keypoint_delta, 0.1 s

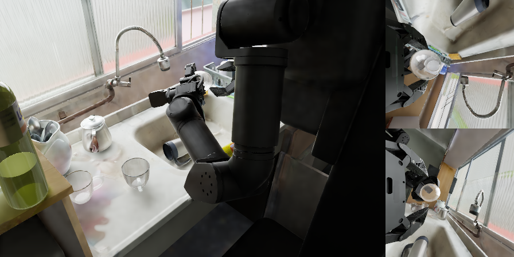R 63 487 990, -92 -18 -34, -26 94 23, 95. L 23 489 969, 17 32 93, -26 -90 36, 84. Camera 817, 0 58 81, 100 0 0

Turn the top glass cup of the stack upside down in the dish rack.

R471494480500504500501495498 L500500500510537485489463515
